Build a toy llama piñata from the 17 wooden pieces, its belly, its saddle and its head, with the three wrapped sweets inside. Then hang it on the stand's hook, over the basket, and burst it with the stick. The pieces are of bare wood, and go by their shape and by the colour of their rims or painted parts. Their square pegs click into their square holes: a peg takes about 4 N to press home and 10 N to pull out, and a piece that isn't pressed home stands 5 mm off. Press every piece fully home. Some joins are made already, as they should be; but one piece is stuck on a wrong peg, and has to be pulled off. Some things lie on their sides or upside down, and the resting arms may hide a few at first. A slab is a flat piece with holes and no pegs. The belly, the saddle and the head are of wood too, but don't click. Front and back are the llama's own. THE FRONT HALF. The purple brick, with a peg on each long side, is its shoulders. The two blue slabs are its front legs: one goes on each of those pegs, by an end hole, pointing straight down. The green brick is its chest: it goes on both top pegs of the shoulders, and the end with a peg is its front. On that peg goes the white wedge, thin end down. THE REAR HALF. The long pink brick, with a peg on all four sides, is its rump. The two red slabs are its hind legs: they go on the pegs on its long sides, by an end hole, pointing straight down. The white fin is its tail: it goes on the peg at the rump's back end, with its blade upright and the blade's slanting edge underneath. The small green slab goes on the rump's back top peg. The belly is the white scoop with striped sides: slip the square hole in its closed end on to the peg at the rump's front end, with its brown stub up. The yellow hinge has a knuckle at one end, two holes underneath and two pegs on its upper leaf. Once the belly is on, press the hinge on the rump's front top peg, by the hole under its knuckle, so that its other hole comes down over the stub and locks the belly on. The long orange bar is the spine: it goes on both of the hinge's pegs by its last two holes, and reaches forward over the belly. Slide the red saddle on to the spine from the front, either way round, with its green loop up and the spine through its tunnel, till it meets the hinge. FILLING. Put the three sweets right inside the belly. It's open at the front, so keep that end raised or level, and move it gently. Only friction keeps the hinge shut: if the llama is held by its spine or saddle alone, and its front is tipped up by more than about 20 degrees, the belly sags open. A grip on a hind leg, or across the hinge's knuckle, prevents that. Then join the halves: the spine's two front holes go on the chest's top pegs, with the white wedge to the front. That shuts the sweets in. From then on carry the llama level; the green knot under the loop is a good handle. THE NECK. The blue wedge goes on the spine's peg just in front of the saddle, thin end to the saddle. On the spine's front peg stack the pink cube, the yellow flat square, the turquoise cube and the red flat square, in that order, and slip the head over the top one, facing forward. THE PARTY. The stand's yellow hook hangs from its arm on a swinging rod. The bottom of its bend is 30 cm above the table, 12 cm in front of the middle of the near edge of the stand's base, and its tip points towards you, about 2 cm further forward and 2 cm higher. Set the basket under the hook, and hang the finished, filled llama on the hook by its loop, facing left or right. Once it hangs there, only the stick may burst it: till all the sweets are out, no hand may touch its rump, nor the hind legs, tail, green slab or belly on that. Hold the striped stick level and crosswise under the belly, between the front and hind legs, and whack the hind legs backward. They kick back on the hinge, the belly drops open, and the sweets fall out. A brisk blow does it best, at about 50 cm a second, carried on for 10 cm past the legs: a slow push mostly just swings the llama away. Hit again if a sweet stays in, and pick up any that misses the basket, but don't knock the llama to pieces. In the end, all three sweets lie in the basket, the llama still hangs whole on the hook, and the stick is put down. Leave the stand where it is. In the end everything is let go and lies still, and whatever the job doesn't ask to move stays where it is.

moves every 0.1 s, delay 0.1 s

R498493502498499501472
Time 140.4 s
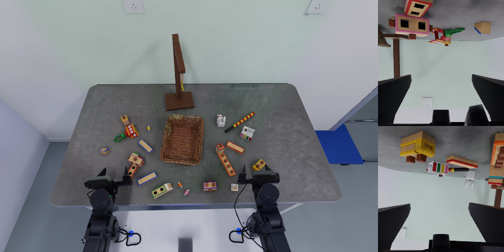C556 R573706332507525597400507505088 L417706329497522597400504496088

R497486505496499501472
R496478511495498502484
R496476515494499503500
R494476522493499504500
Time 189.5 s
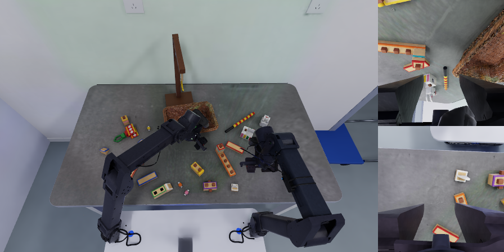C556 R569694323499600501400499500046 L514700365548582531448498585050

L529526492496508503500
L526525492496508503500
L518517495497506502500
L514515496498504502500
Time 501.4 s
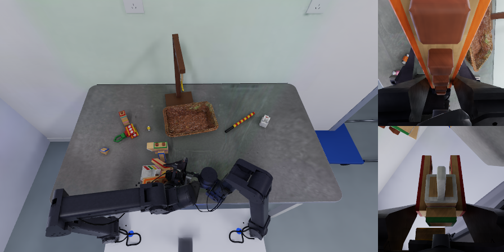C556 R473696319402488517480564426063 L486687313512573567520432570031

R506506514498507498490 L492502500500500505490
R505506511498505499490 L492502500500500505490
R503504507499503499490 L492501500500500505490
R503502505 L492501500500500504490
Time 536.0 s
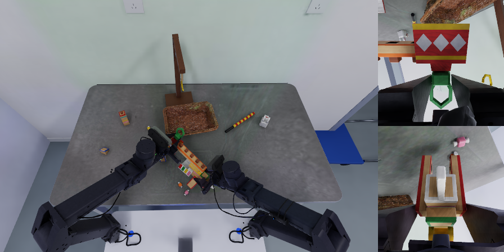C556 R510706323425551541439468428063 L486675352561527574429478567026

L499504500
L499504500
L499503500
L499504500
L499503500
L499503500
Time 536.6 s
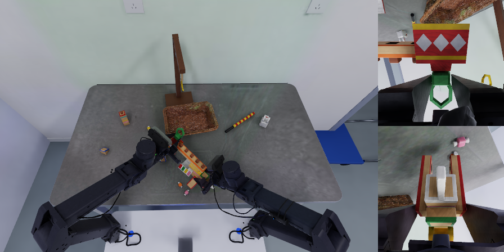C556 R510706323425551541439468428063 L486675352561527574429478566026

L499502500
L499502500
L499502500
L499502500
L499502500
L499502500
L500502500
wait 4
L501501500
hold
hold
L501500499
L502501498
L502501498
L502501499
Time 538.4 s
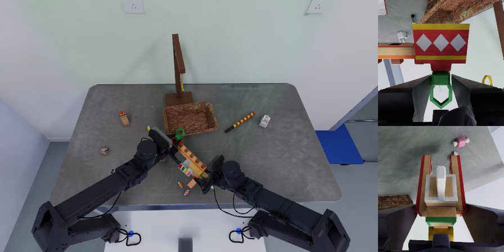C556 R510706323425551541439468428063 L486675352561528574429478566026

L502500499
L502500498
L503500497
L504501497
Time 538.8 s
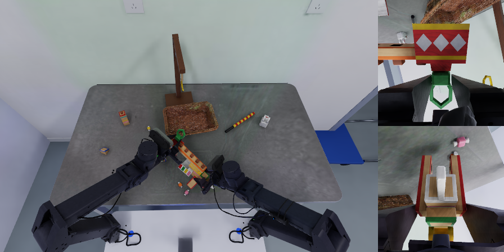C556 R510706323425551541439468428063 L486676351560528575428478566026

L503500498
L502499498
hold
hold
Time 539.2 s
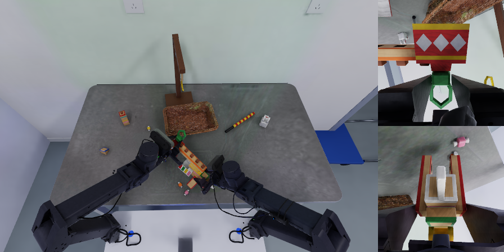C556 R510706323425551541439468428063 L487676350560529575428478566026

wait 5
L502501498
L503503497499499499490
L507504493
L510505491
L512505489
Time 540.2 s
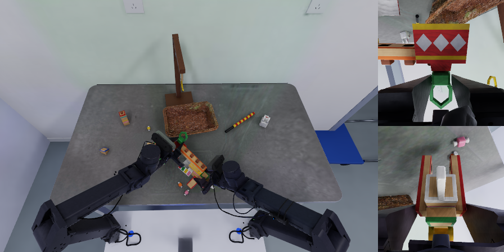C556 R509706323425551541439468428063 L490677348561528574428479566026

L511505489
L511506490
L511506490
L511506490
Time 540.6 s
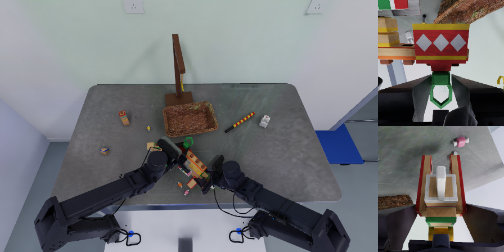C556 R509706323424551541439468427063 L495678343561528574429479567026

L511505490
L506504495
L505503496
L505503496
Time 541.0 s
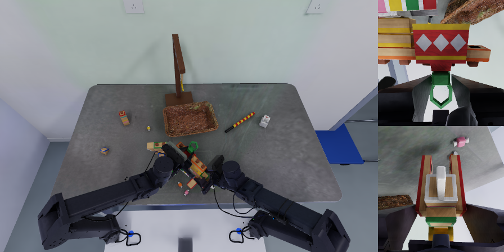C556 R509706323424551541439468427063 L499680339561528574428479567026

L505504495
L504503497
L503503498
L504503497
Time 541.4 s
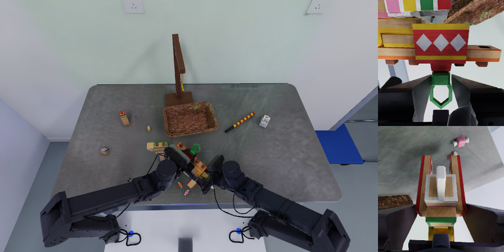C556 R509706323424551541439468427063 L502681337561528574428479567026

L504502497
L503502498
hold
hold
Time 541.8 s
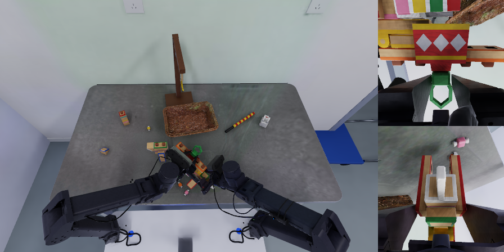C556 R510706323425552541439468428063 L503681335560528575428478566026

hold
hold
hold
hold
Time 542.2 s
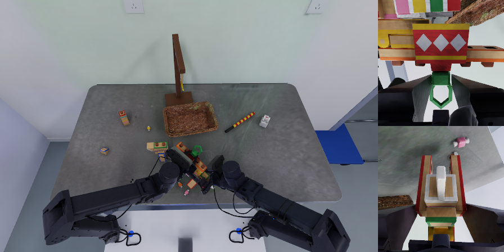C556 R510706323425552541439468428063 L503681336560528575428478565026

hold
L500500500500500499514
L500500500500500499508
L500500500500501500505
hold
L499503500
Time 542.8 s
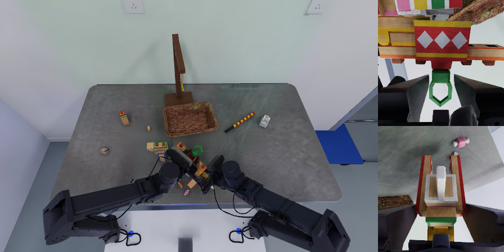C556 R510706323425552541439468428063 L503681336560527575427479566034

L499502500
R505494506500503500490 L492499490
R510488513500505500490 L485495481499500501500
R517482519500509500490 L485497475494499502500
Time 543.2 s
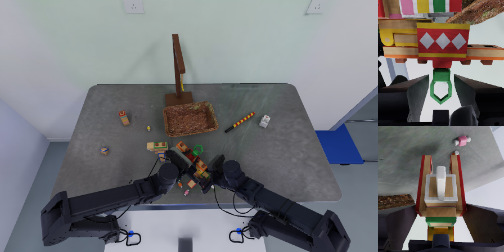C556 R511705325425551543437468429063 L502680333561527574428479566034

R521480520499510499490 L487502474490499503500
R515488512498507499490 L491505483492499503500
R515491509498506499490 L493517486491498503500
R517489509498507499490 L494529483489498504500
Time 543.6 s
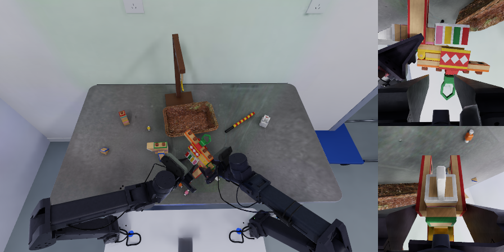C556 R517698332430551551430468436063 L499679324561534571429485568034

R519484512499508499490 L494535480487499504500
R512490507500505500490 L491536481488498504500
R505499501 L490536481489497504500
R501503498 L489536482490497504500
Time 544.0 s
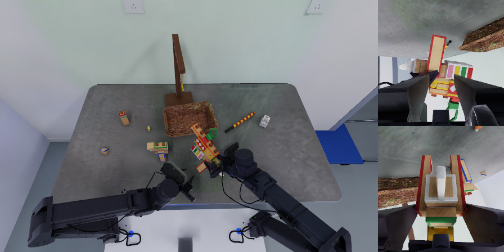C556 R522693335434551556426468441063 L498690317559547566429493570034

R501503498 L488536484491497504500
R501503498 L487536484491496504500
R501503499 L487536484492496505500
R500503499 L487536487493496504500
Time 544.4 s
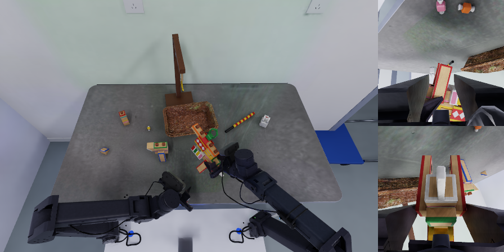C556 R522693335434551556426468441063 L495703309555557561427499568034

R500503499 L486536489495496504500
R500502498 L488531492496496503500
R501502499 L492521495498497502500
R501502499 L496518500
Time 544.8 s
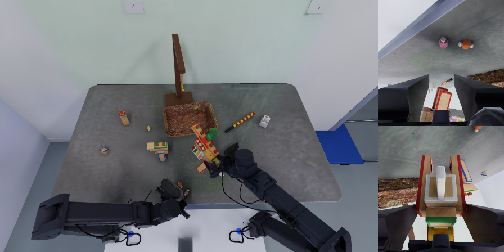C556 R522693335434551556425468442063 L491716304551564557425500566034

R500502499 L498517503500498501500
R500502498 L498515504
R500502498 L499512503499499500500
R500502498 L499511503
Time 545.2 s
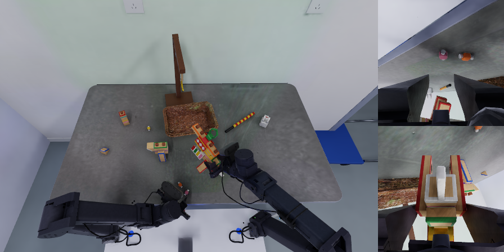C556 R522693335434551556425468442063 L491721304549565558424500565034

R500502498 L499510502
R500503498 L498509501500499501500
R501502499 L498509501
L498510502
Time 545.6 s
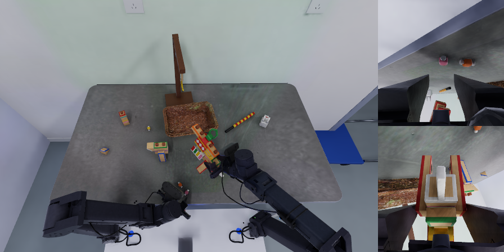C556 R522693335434551556426468442063 L491725305549566557424501564034

L498507502
L497504502
L497502501
L496502501
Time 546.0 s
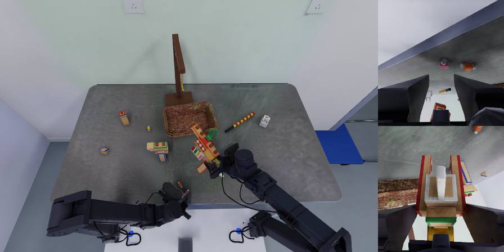C556 R522694335435551555425468442063 L492726305549566557423502564034

L496502501
L496502501
L496502501
L496502501
L497502501
L498501501
L498501501
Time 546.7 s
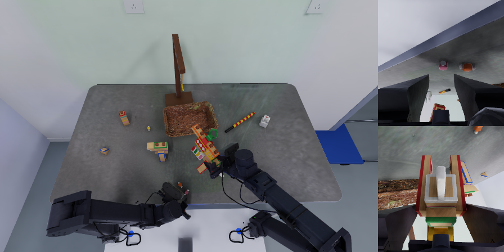C556 R522694335435552555425468442063 L491727305549566557423501564034

L498501501
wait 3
L494500512500496501500
L488500523500491501500
L483500529500489501500
L481500530500488500500
L484500526499489500500
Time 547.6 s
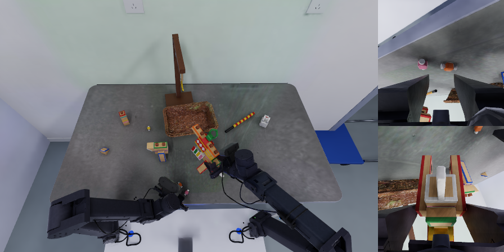C556 R522694335435552555425468442063 L485727314540566563416500554034

L482500524499489499500
L479500526499488499500
L480500525499489499500
L478500523499489499500
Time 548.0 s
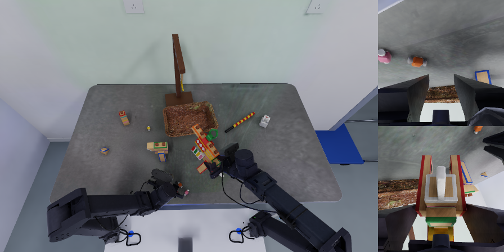C556 R522694335435552555425468442063 L477727324529566569408499540034

L476500523499488499500
L477500522500489499500
L475501520499489499500
L474500520500489499500
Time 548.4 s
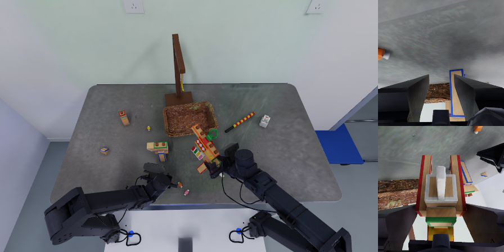C556 R522694335435552555425468442063 L467727332518566573403500524034

L476500518500489499500
L486500510500494499500
L489499508500495499500
L488499508500495499500
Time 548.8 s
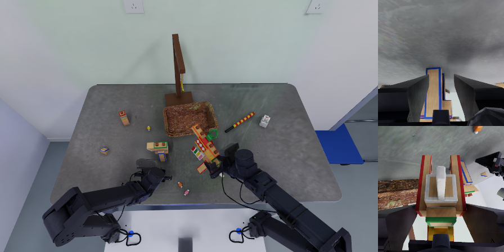C556 R522694335435552555425468442063 L458727338508566574401499512034

L487500508500495499500
L490500506499496499500
L493500504499497499500
L495500503500498499500
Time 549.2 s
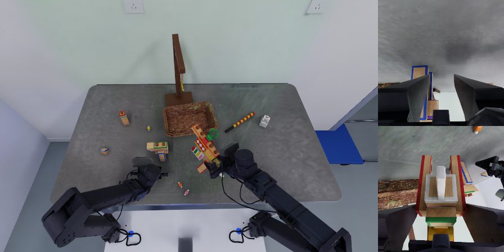C556 R522694335435552555425468442063 L453727340503566575400499505034

L496499504500498499500
L496499504500498499500
L496499504500498499500
L497499504500498499500
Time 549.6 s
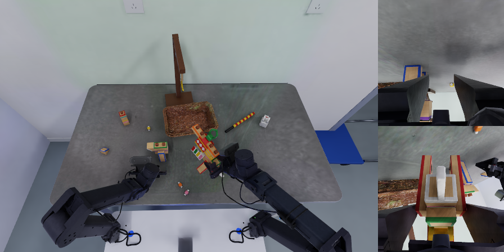C556 R522694335435552555425468442063 L451727341500566575400499501034

L500499503
L502499501
hold
hold
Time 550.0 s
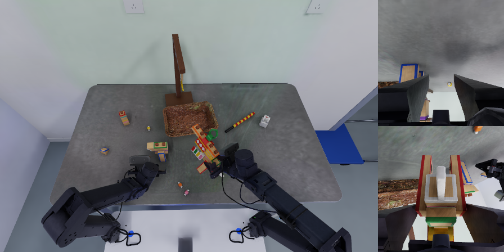C556 R522694335435552555425468442063 L450727342499566575400499500034

hold
hold
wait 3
L513501493500505499500
L525501487499510499500
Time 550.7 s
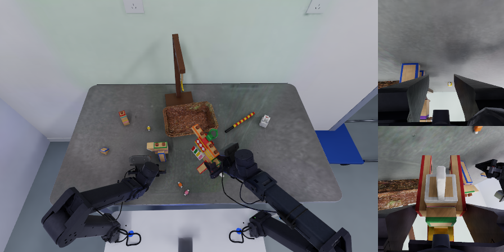C556 R522694335435552555425468442063 L451727342500566575400500500034

L531501482500513500500
L531501479500513500500
L530500479500513500500
L528500478500513500500
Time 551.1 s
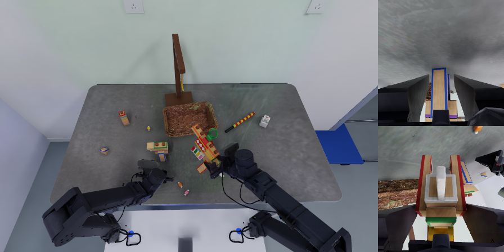C556 R522694335435552555425468442063 L463727335513567573402501517034

L528500476500513500500
L528500474500513501500
L516500484501508501500
L514500484501508501500
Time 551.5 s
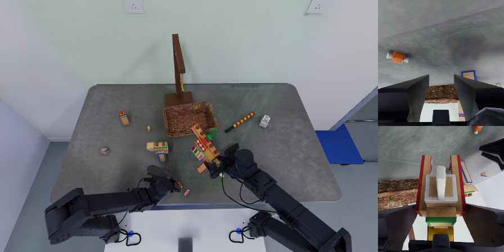C556 R522694335435552555425468442063 L474727327526567569406501534034

L518500478501510500500
L523500471501513500500
L513499483501508500500
L513500483501508500500
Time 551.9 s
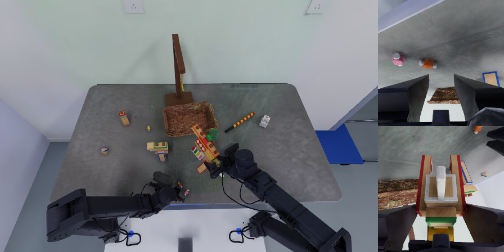C556 R522694335435552555425468442063 L482727318536567565412501548034

L516501478501510500500
L518502476501511500500
L513502482501508500500
L512505492501506500500
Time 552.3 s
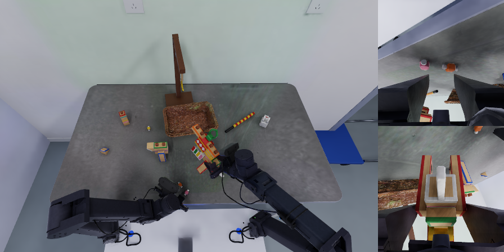C556 R522694335435552555425468442063 L487727311543567560418501558034

L511508499501504500500
L511507501501503500500
L510505501501503499500
L509504501
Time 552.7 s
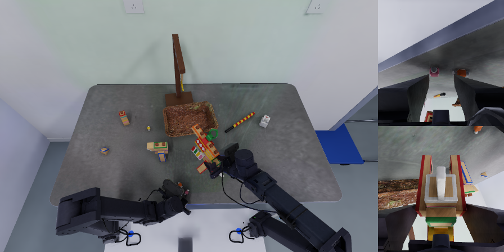C556 R522694335435552555425468442063 L491731309546567559421500562034

L508504501500502499500
L508503501500502499500
L506502501
L504502502
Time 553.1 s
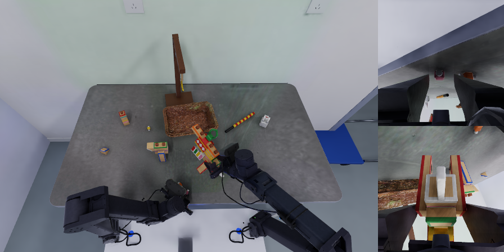C556 R522694335435552555425468442063 L493732310547567558422500563034

L504502503
L503501502501501500466
L502500501501501500466
L501500501500501500482
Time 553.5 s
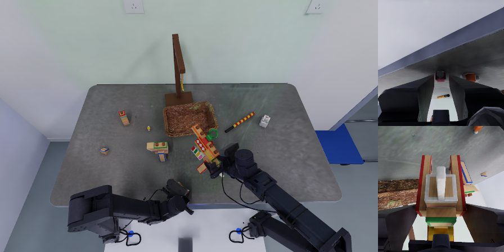C556 R522694335435552555425468442063 L494733310547567558423500563017

L501500501500501500486
L500500501500501500486
L500500500500501500486
hold
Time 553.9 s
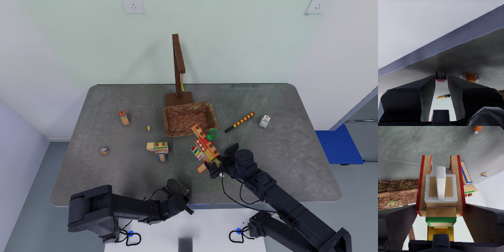C556 R522694335435552555425468442063 L494733310548567557423500564015

hold
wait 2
R495501504501497501490 L501490500
R491501508503494502490 L501481501
R487501512506491505490 L501473504500503504490
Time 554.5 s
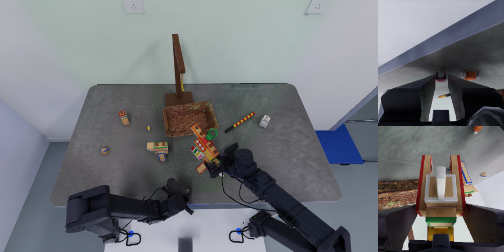C556 R521694335433551554427467441063 L495731310549566557424501564015

R486499514509489506490 L500472506499507508490
R486500513510487506490 L499474509498512512490
R487501511511487506490 L497478510498515515490
R489502509511487506490 L494477509497518515490
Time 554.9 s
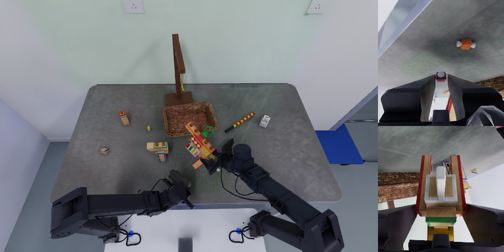C556 R517695341424542549437468429063 L496719314548571551430496571015

R491502508511487506490 L491475508497519514490
R494502505512487506490 L489472506496520511490
R495503503513487506490 L487471504496521510490
R496504501513488506490 L487470503496522508490
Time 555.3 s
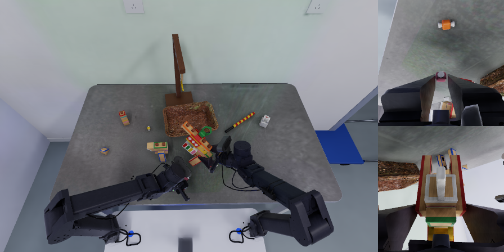C556 R514697345414530542451473417063 L494707319547580537448491585015

R498504500512488506490 L488470502495522507490
R500505497512488505490 L491471503495523504490
R501506495513488505490 L494473505495523502490
R502507493513488505490 L497477509496523499490
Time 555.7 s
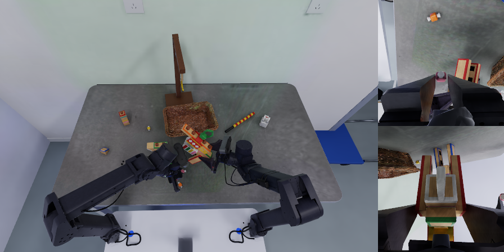C556 R514699346407518533464483408063 L490694324551584520472494596015

R504507492513489504490 L501479513496523496490
R505508489513489504490 L504483520497522493490
R506510487512489504490 L507485525498522491490
R504507490507492503490 L505492514499515494490
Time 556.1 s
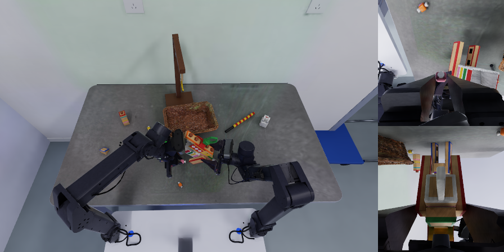C556 R516701344403507524476498403063 L491686333559581504497498600015

R501504493502496501490 L503494512500512493490
R499503494 L503492515500511491490
R499505495 L502492519500510491490
R499505496 L502495510499508494490
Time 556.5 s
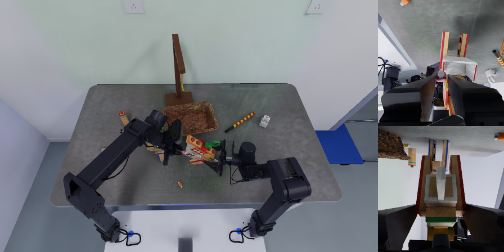C556 R517701343402504520480503402063 L492684341566575496510496599015

R500505496 L507500504499506495490
R499505495 L509504502499505496490
R499505495 L510505503499504496490
R499505496 L509503503499503496490
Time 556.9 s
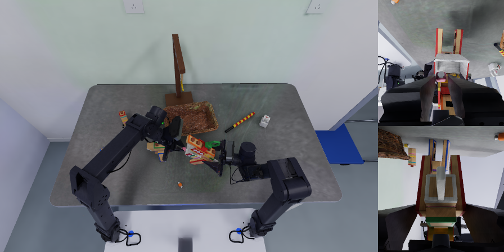C556 R517701343402504520480503402063 L493685344569572492516494598015

R499506496 L509502503500503496490
R499506495 L509502503500503496490
R499505495 L508502502499502497490
R500505496 L508502502499502497490
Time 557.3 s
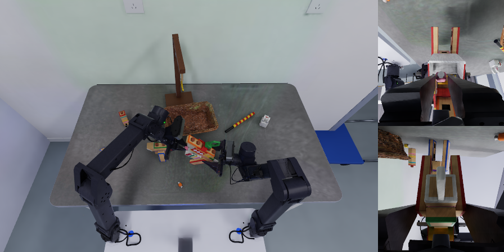C556 R517702343402504520480503402063 L496686346571570492518493598015

R500505496 L506501500499502497490
R499505495 L504500499499502498490
R499505495 L503500497
R499505495 L502500497
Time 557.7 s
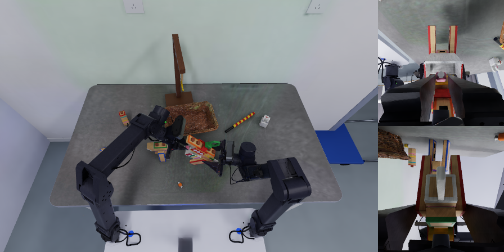C556 R517702343402504520480503402063 L497687347572569492519492598015

R499505495 L502500497
R500505496 L502500497
R500504497 L502500497
R499503497 L502500497
R499503497 L502500498
